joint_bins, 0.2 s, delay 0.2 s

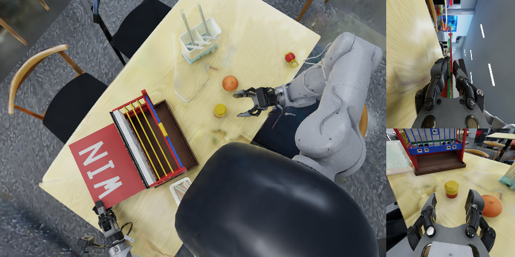R joints -45 -17 -34 -79 -37 1 -75, 228 -320 69, 68 72 -16, 73 -68 0, 73. L joints 99 -79 -97 -78 -16 -29 -37, 405 260 102, 90 -44 -1, 1 -1 100, 5. Camera 196 -3 1179, 10 -13 -99, -80 -60 0

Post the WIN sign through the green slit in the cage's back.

128 128 128 128 128 128 128 156 123 130 131 132 126 127 122 0
